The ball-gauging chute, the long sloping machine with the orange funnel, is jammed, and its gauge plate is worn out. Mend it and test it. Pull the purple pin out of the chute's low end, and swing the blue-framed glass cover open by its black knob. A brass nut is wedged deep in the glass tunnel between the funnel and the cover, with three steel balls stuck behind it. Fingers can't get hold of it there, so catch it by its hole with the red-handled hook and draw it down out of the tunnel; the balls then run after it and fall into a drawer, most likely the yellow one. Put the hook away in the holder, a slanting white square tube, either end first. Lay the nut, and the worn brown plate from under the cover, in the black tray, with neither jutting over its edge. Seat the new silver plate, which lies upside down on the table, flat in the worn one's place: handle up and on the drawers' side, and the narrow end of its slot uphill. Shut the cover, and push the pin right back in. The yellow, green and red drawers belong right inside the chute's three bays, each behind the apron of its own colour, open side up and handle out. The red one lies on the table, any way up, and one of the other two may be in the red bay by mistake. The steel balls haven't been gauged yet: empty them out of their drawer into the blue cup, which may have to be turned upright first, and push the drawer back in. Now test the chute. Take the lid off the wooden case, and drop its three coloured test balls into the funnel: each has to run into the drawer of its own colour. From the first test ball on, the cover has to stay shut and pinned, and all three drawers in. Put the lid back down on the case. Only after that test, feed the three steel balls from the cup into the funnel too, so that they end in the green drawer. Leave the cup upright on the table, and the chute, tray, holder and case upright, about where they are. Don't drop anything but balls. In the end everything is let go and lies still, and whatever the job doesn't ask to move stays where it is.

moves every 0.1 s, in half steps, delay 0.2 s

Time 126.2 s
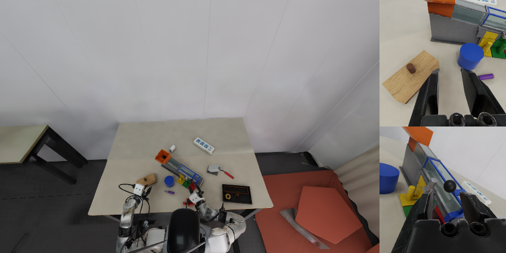C550 R497746343455501589581459541034e559734285 L433743337528553580594503465027e418733258

R485466494473466495500
R479484493472466494500
R475498494472468494500
R471514495473470491500
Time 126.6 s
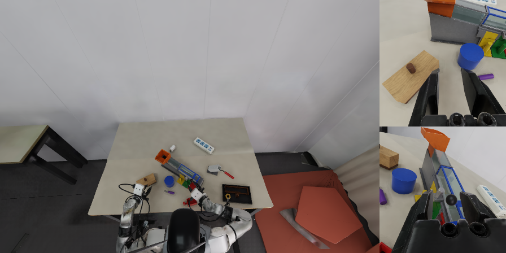C550 R493741341437517576568465565034e563725288 L433743337528553580594503465027e418733258

R470528498471472489500
R465544497471472489500
R459558497470472488500
R458564498471474489500
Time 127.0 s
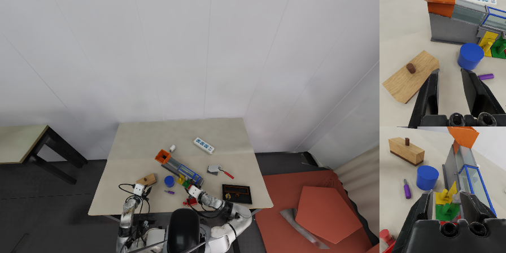C550 R486746338424532556551476582034e561723292 L433743337528553580594503465027e418733258

R457564501473476488500e457526529
R470552503480484490500
R473542508485488491500
R480534513489492493500
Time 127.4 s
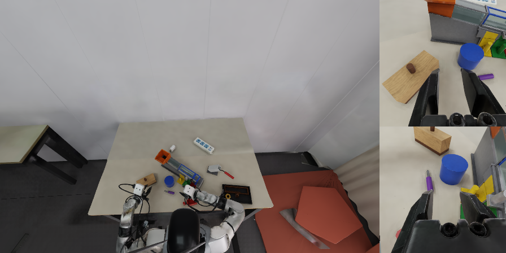C550 R476758334417545535534491594034e555727297 L433743337528553580594503465027e418733258

R476532509489490493500
R483528511492492493500
R486520511495494494500
R490512513496496495500
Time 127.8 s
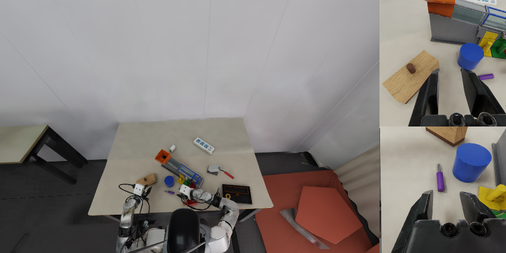C550 R471765334417550525528497596034e549730300 L433743337528553580594503465027e418733258

R491506512
R493506513499498498500
R491504512499498498500
R493504513499498498500
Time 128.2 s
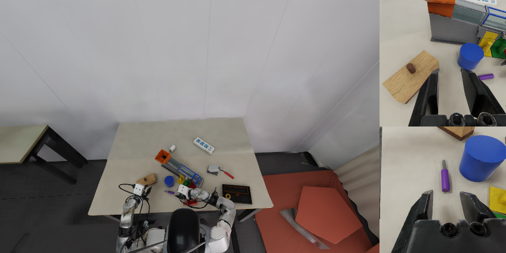C550 R468768333417552520524501597034e546731301 L433743337528553580594503465027e418733258

R491502512499498498500
R496500514
R498496514
R502492516
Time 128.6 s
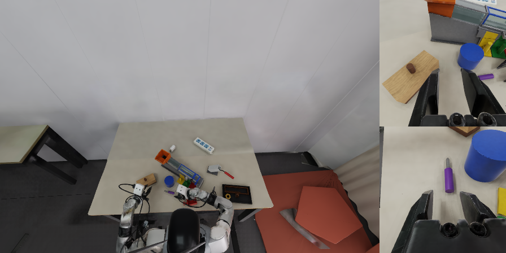C550 R467771332417553516522504598034e544731302 L433743337528553580594503465027e418733258

R501490514
R501490514
R501490514
R501490512
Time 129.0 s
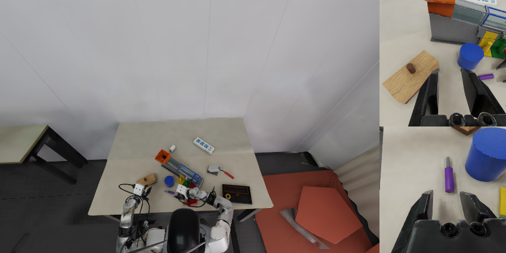C550 R467771333417554516522504598034e543731302 L433743337528553580594503465027e418733258

R501492507
R501494507
hold
hold
